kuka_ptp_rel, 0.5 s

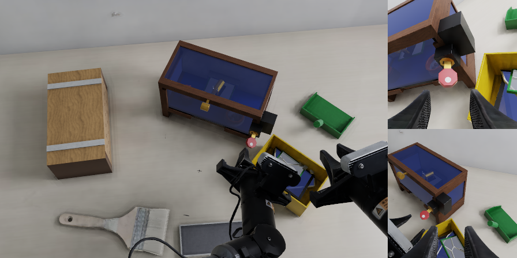R joints 15 45 -35 0 25 0, 260 -236 275, 85 22 -47, 25 -97 -1, 25. L joints -70 129 -86 82 51 -86, 331 -130 121, 89 -16 -44, -37 -80 -47, 38. Camera 4 33 950, 44 -6 -89, -13 -99 0

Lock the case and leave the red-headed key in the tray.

R: GRIP(25.9)
L: PTP_REL {A1 -0.02, A2 0.30, A3 0.02, A4 0.80, A5 0.02, A6 -0.78}
L: GRIP(38.1)
